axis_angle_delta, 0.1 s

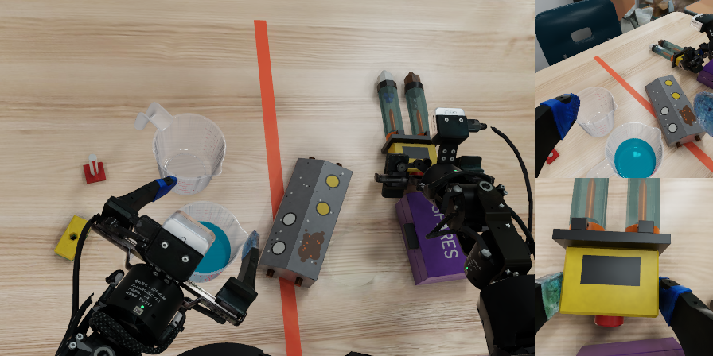R 370 -202 26, 64 -3 -77, -4 -100 1, 66. L 227 123 235, 80 -56 -22, -59 -81 -6, 92. Camera 1 202 865, 37 -20 -91, -8 -98 18

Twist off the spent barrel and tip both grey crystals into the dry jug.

right position: 0.0 0.0 0.0; gripper: 2.5
